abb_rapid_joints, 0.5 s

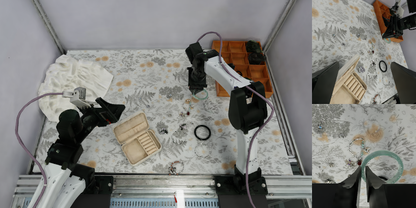R joints 22 120 103 -59 4 24, 401 -140 103, 26 3 -97, -5 -100 -5, 8. L joints -16 29 28 -12 13 -39, 235 188 243, 87 -44 -20, -23 -73 64, 92. Camera -180 10 971, 51 2 -86, 1 -100 -2
T_ROB_R: MoveAbsJ [21.7,120.4,102.6,-58.8,3.8,24.4], vmax, fine, tool0;
T_ROB_R: g_MoveTo 7.9;
T_ROB_L: MoveAbsJ [-15.9,28.6,28.2,-11.9,12.9,-38.7], vmax, fine, tool0;
T_ROB_L: g_MoveTo 92.2;

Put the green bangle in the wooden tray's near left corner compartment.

T_ROB_R: MoveAbsJ [10.0,120.6,106.1,-61.4,-12.0,-3.8], vmax, fine, tool0;
T_ROB_R: g_MoveTo 3.2;
